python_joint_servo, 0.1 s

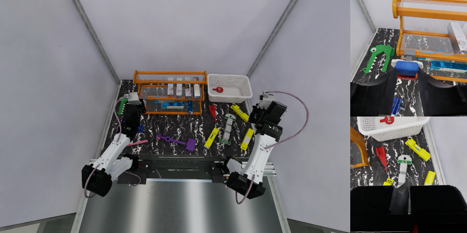R joints -28 55 69 -50 -14 -10, 252 -398 294, 80 -16 -58, -19 -98 -1, 0. L joints -18 55 39 6 -23 -5, 344 264 261, 98 10 -16, 11 -99 2, 40. Camera -152 17 975, 49 2 -87, 3 -100 -1
right.servo_j([-0.493, 0.966, 1.212, -0.879, -0.243, -0.167])
right.gripper.move(0.000)
left.servo_j([-0.311, 0.958, 0.681, 0.098, -0.400, -0.091])
left.gripper.move(0.040)

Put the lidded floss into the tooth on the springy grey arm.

left.servo_j([-0.297, 0.966, 0.623, 0.144, -0.386, -0.087])
left.gripper.move(0.000)
